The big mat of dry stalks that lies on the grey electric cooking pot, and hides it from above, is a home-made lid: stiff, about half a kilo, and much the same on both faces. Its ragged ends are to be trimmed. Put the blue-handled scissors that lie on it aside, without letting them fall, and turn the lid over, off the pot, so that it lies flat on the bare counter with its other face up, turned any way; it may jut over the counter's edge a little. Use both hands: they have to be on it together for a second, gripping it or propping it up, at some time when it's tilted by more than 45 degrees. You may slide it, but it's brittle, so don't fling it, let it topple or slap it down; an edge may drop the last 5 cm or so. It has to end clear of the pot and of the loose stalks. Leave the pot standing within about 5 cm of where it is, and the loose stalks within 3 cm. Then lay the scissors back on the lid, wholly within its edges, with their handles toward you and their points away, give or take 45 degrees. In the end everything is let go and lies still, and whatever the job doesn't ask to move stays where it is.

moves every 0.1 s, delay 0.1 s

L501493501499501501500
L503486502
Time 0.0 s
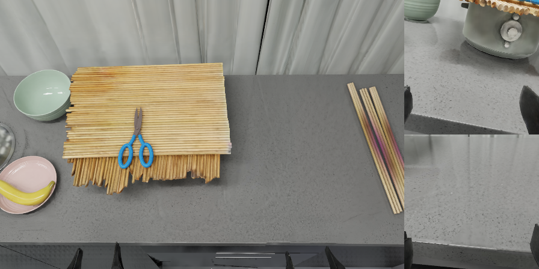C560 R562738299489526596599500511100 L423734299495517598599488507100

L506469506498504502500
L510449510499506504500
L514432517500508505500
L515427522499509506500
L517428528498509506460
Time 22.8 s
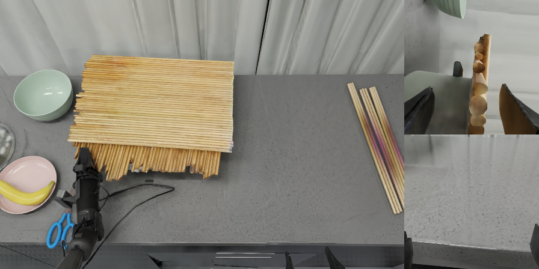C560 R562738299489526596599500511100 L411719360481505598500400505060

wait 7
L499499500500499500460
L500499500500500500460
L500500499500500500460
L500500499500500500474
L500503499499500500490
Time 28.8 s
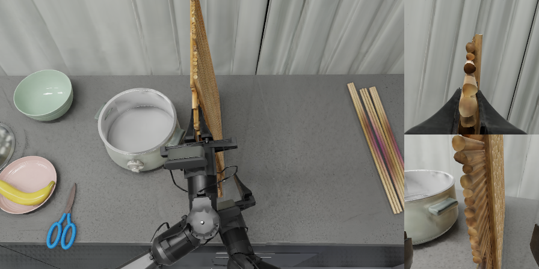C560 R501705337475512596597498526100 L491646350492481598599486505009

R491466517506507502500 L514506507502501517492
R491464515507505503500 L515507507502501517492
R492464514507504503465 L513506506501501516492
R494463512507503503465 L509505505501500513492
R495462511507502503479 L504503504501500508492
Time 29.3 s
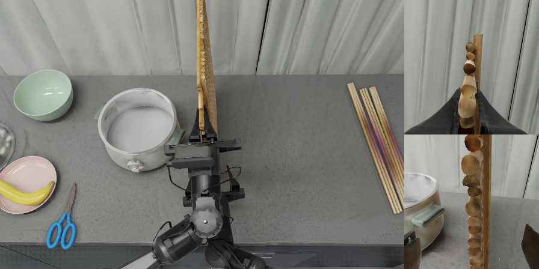C560 R498705344489513599599497511077 L494648351496479598600496503009

R496462509508501503500 L499500502500499504492
R497461508508500503500 L497500501
R497462505508498503500 L497500501
R497461504508498503500 L497500501
R497461505508498504500 L497500501
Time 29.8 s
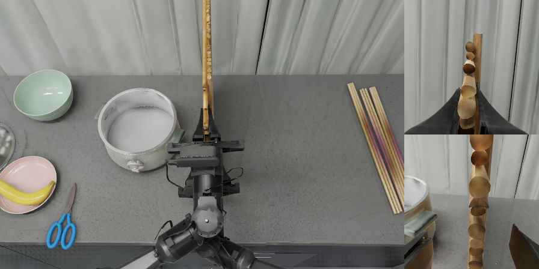C560 R497705348497514599600495504065 L496648351498479598600500502009

R497460506508498504500 L497500501
R497460504508497504500 L497500501
R498461502508496504500 L497499501
R498460500509495504500 L497500501
R498460499509495503500 L497500501
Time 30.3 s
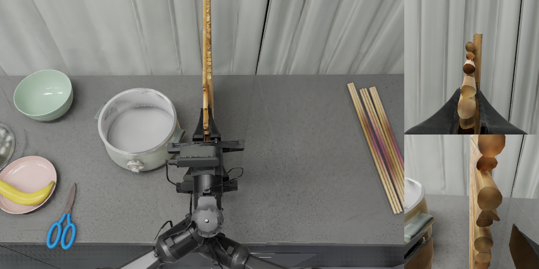C560 R496705351501515599600495500065 L496648351498479598600500502009

R498460498509495504500 L497500501
R498460498509494504500 L497500501
R498464498508495503500 L497500501
R497472498506495502500 L497500501
R496485499504496501500 L497500501
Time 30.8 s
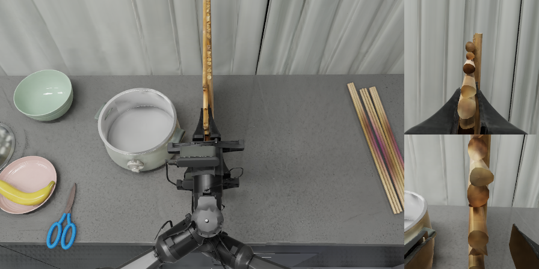C560 R496698351499509600600498502065 L496648351498479598600500502009

R497495499 L497500501
L497500501
R499502500 L497500501
R500503500 L497500501
R501503500 L497500501
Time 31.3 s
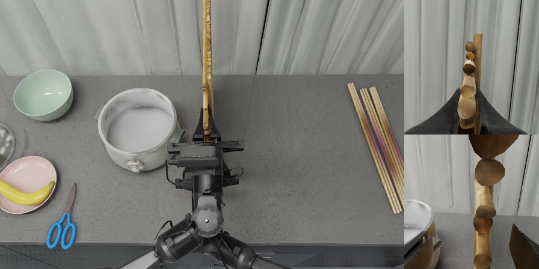C560 R495694351496507600600498505065 L496648351498479598600500502009

R501502500 L497500501
R501502500 L497500501
L497500501
L497500501
L497500501
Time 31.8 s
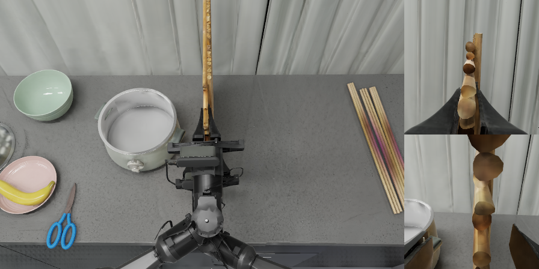C560 R495695351496507600600498505065 L496648351498479598600500502009

L497500501
L497500501
R500500500500501500460 L497500501
R500500500500500500460 L497500501
R500500500500500500460 L497500501
R500500500500500500469 L497500501
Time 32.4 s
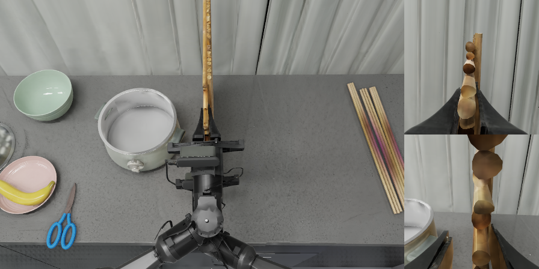C560 R496695351496507600600498504025 L495648352498479598600501503009

R498500499500500500482 L498500500
R497500499500500500491
R497500499500500500491
R497500499500500500491
R497500499
R498500499
R498500499
R498500499
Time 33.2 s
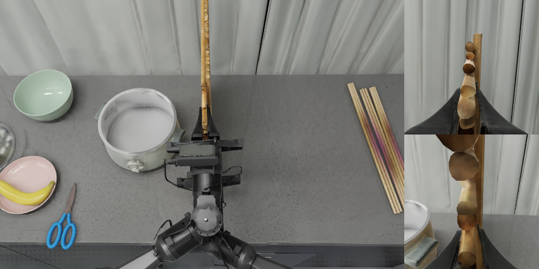C560 R497695351497507600600498503009 L495648352497479598600501503009

R498500499
R498500499
R498500499
hold
R498500499
R498500499
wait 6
L499500499500500500540
L499500499500500500540
L502497497501502496540
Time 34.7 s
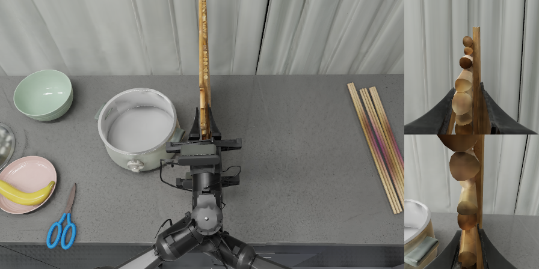C560 R496695350497507600600497504009 L494651354494481598599509508029

R504500503 L503485491503505489540
R505500504 L501480489504505489527
R505500504 L500482491504505491511
R504500503 L499486493503503493500
R503500502 L500491496502502496500
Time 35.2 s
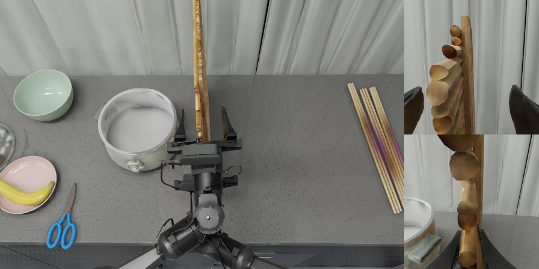C560 R495695350496507600600497504009 L494651353495481598600505506079

R502500502 L501495498
R502500501 L500496491501505500500
L498494483501508501500
L491492472501514501500
L486492467500517501500
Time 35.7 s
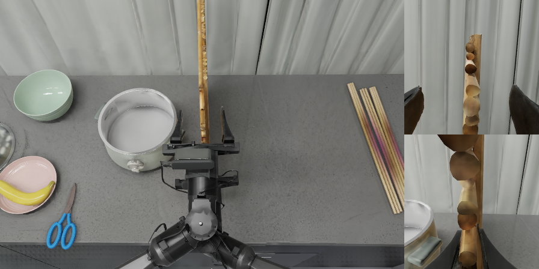C560 R495695350496507600600499504009 L493647349501479598600502500079

L489496474500515501500
R504500500499500500491 L483498480500514501500
R506500501499500502491 L478501484500515501500
R507500500 L479504490500512502500
R512501500500500505491 L474505497501509502500
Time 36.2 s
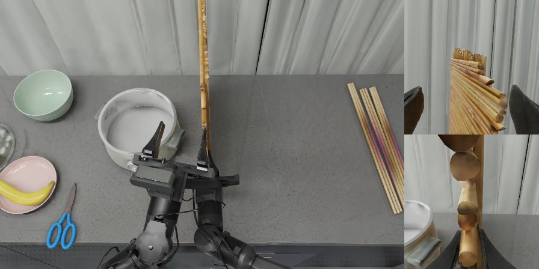C560 R496695351496507600600500504009 L483641336523475594597501477079

R517501499500500508491 L470508505501506503500
R518501499500500509491 L469511509500504503500
R522502499499500511491 L468517511497502504500
R525503499499500512491 L466523512495500505500
R524504498499500512491 L467526514493499504500
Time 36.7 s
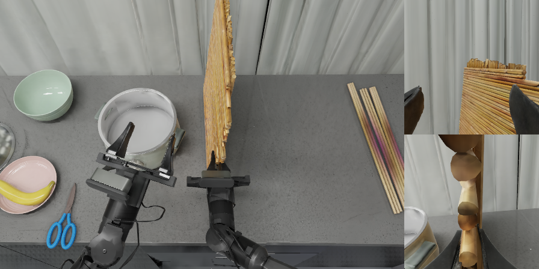C560 R503695351496507600599513503009 L469640334533471590594507468079

R524505497500500513491 L467531514490497503500
R523506496500499513491 L465534515488495502500
R522506495500499512491 L465533515488493500500
R521507494500499512491 L464533515487492498500
R520509493500499513491 L462534515486491497500
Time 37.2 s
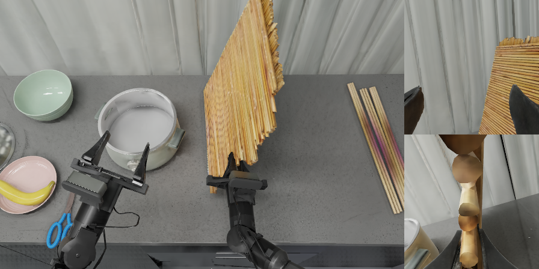C560 R515697351495508600594534502009 L456649334534484593593516468079

R518509494500499512491 L463533514486490496500
R517510494501499512491 L464533514486489495471
R517511493501499511491 L463533513486488494471
R516511493501499510491 L465530513488489492484
R516510494500499510491 L464529512489488492500
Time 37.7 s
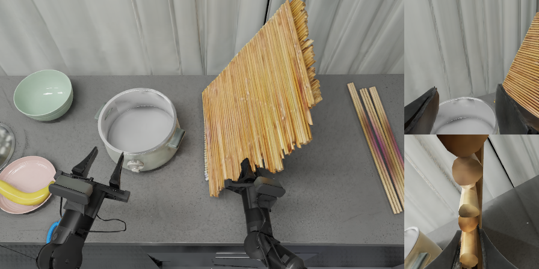C560 R524702348494508599584555501009 L443664334525505597595518475052

R516510494500499511491 L464529512489488492500
R515510495501500510491 L466526512490488491500
R515510496500500510491 L467527511490488491500
R515508498500501509491 L467528510491488491500
R514506498500501508491 L468526510492488491500
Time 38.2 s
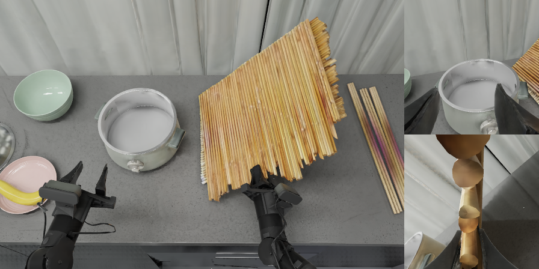C560 R531708346491510599569572499009 L431677332512525596597517483051

R514506499499501508491 L468527510492488490500
R514506500499501508491 L468528509492488490500
R514506500499502507491 L470527509493489490500
R513506501499502507491 L472528509493489490500
R513506501498502507491 L472529509493490491500
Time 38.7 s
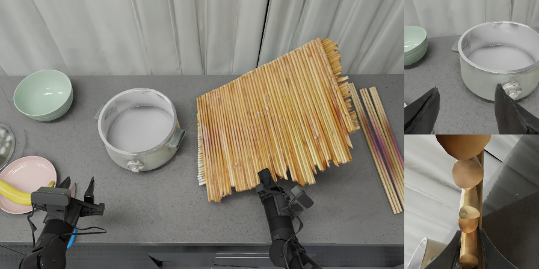C560 R536712345489514598553585493009 L420691329501542591599515492051

R513505502498502506491 L473529510494491491500
R512506502498502506491 L473532511494492490500
R512508502498503506491 L474535512493493490500
R512508502499503505491 L477533513494493489500
R512509502499503505491 L478535515495495489500
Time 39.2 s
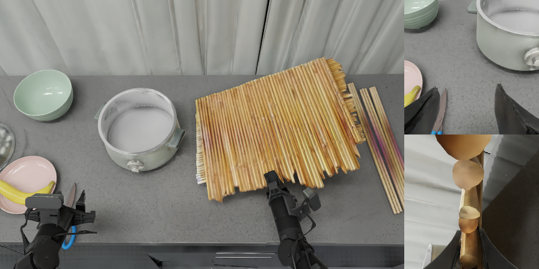C560 R541716345488520597534593485009 L410705325494557582599514497051

R512511502499503506491 L479537517496496489500
R511510503499503505491 L480536518497497488500
R510511502500503504491 L481536519499498488500
R509512502500503503491 L481537521501499488500
R509512502501503502491 L482536521502500489500
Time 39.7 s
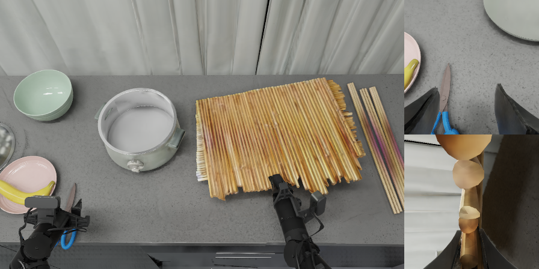C560 R544721344487525596515596477009 L404720325498568573599511493051

R508513503502504502491 L480537520503499489500
R508515503502504502491 L478537518504498489500
R507511503503503498491 L482527516505496489500
R507510503504503497491 L483522514506494489500
R507512503503504498491 L484520513506493489500
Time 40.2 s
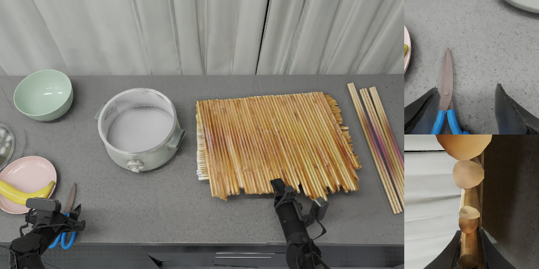C560 R545726343486526596502597474009 L398734327506570571598508484051

R507512503502504499491 L484519512506492489500
R507512503502504500491 L485517512506492490500
R507512503500504500514 L486514511506491490500
R507511503498504500509 L487512510506491490500
R507511503496505499519 L489509510505490490500
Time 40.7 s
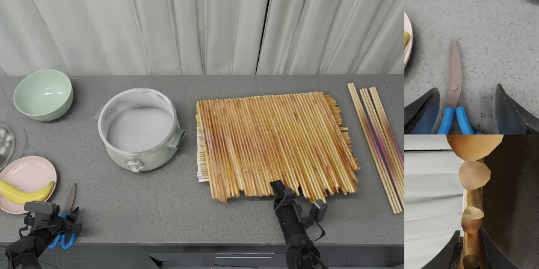C560 R545730342485527595502596473015 L394741327507569572598507483051

R508502504498505499512 L490507510505490490500
R508499506499506499523 L492505510505491490500
R508497507499506500517 L493503509505491490500
R508494508499506500524 L494502509505491490500
R508495509499505500517 L495502509505491489500
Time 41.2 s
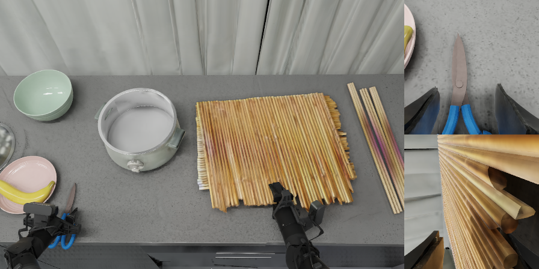C560 R545736341486539591504592461051 L393743327507569572598508483051

R508495510499505500524 L495502510505491489500
R508496510499506500517 L495502510505491489500
R508497511498506500523 L496499509505492491500
R508499511498506500516 L497496508505493493500
R508498505500506500507 L498494507505494495500
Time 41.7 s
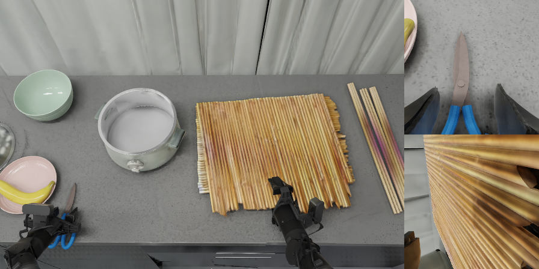C560 R545738341485547587505588453091 L392745328508568573599502487051

R509498499501505500500 L499495506504496496500
R510496488503505500500 L499496504503497497500
R511496479503505500500 L500497502
R512497474503505500500 L500498501
R513498473503506499500
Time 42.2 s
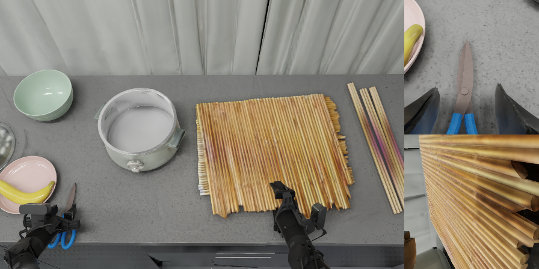C560 R546738335485548586505588452094 L391744329507565575600499492051

R516494475505504496500
R521495476507502491500
R524495480509500488500
R523495484509499487500
R520497490507499488500
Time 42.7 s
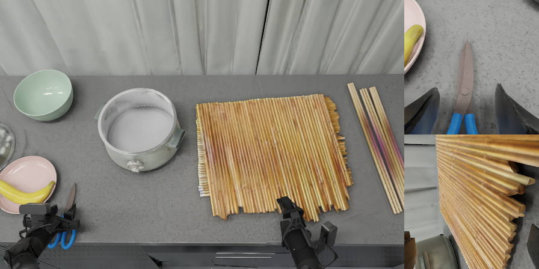C560 R550732324484539591511592463095 L391744329507565575600499492051

R515499493505499490500
R513501495503499492500
R512502497503500493500
R511501498503500494500
R510501499503501496500
